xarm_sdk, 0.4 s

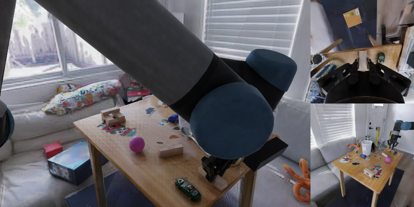R 500 -281 38, 4 26 -96, -98 21 1, 23. Camera 126 -455 388, 65 66 -39, 71 -71 -2
arm.set_servo_cartesian([499.7, -280.9, 37.5, 179.2, 15.4, -102.2])
arm.set_gripper_position(227)

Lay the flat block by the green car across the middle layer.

arm.set_servo_cartesian([482.0, -286.7, 70.5, 179.9, 15.3, -81.3])
arm.set_gripper_position(0)
